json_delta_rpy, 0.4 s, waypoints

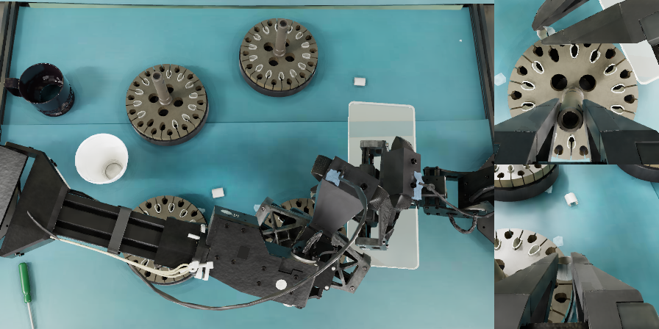R 0 -109 90, 10 91 -41, 99 -11 -1, 8. L -56 -92 113, 37 -21 -91, -51 -86 -1, 15. Camera -157 6 797, 28 -1 -96, 0 -100 1

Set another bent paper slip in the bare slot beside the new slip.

{"right": {"position": {"x": -13.9, "y": 5.6, "z": -9.7}, "rotation": {"roll": 3.9, "pitch": -0.8, "yaw": 0.8}, "grip": 0.00}, "left": {"position": {"x": 0.0, "y": -0.1, "z": 0.0}, "grip": 0.00}}
